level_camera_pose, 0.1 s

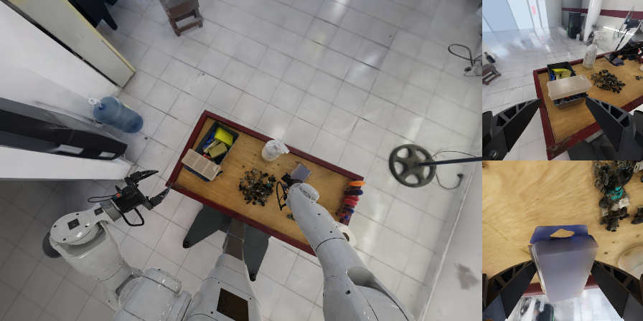R 276 789 13, 22 94 26, -77 1 64, 79. L -323 609 13, 60 57 56, 69 0 -73, 90. Camera 853, 0 99 15, 100 0 0
R569697253522594526423501564079 L419652253560557556569500427090

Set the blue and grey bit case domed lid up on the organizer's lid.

R569697253522594526423500564064
